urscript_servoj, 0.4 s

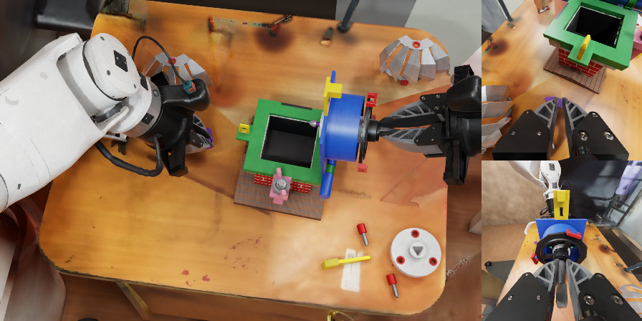R joints -27 -33 -8 -71 55 -16 47, 446 -173 171, 19 82 -54, 97 -22 0, 12. L joints 34 -68 -5 -45 -27 13 -46, 497 62 44, 7 -50 -86, -98 -19 3, 6. Camera 95 19 924, 39 -1 -92, -2 -100 0
servoj([-0.4739, -0.5752, -0.1342, -1.2428, 0.9598, -0.2742, 0.8156]) # right
rq_move(218) # right
servoj([0.5921, -1.1889, -0.0799, -0.7810, -0.4799, 0.2281, -0.8101]) # left
rq_move(235) # left

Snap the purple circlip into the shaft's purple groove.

rq_move(255) # right
servoj([0.5669, -1.1625, -0.1073, -0.8239, -0.5224, 0.2850, -0.8534]) # left
rq_move(255) # left
